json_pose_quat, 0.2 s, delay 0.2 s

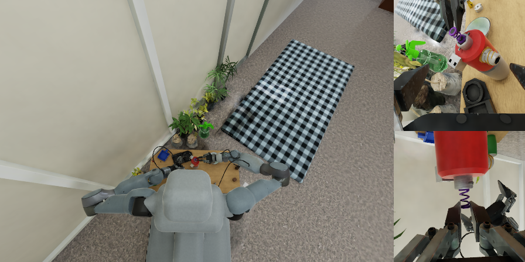R 330 -33 312, -4 96 -27, -100 -3 2, 13. L 300 36 310, 47 -67 -57, -81 -8 -58, 101. Camera -4 -20 1557, 42 -1 -91, 2 -100 2
{"right": {"position": [0.330, -0.033, 0.312], "rotation": [0.416, -0.568, 0.557, 0.441], "gripper": 0.013}, "left": {"position": [0.300, 0.036, 0.310], "rotation": [0.040, 0.571, -0.678, 0.461], "gripper": 0.101}}

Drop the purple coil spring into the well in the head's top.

{"right": {"position": [0.329, -0.033, 0.299], "rotation": [0.415, -0.569, 0.557, 0.441], "gripper": 0.000}}
